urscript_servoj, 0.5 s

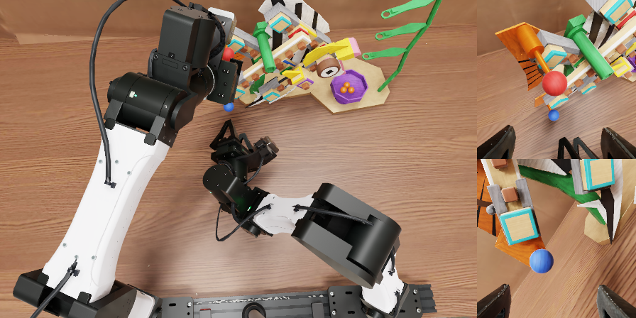R joints 55 119 53 42 56 77, 393 35 122, 98 -7 -18, -19 -52 -83, 59. L joints -26 95 109 -57 -3 -3, 410 63 363, 67 -28 -69, -38 -92 0, 60. Camera 44 46 888, 34 -2 -94, -6 -100 0
servoj([0.9541, 2.0759, 0.9335, 0.7258, 0.9852, 1.3503]) # right
rq_move(94) # right
servoj([-0.4456, 1.6508, 1.8993, -0.9867, -0.0455, -0.0524]) # left
rq_move(93) # left

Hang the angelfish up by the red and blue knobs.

servoj([1.0249, 1.9934, 0.8864, 0.6685, 1.0101, 1.4159]) # right
rq_move(93) # right
servoj([-0.4493, 1.5974, 1.9234, -1.0370, -0.0646, -0.0619]) # left
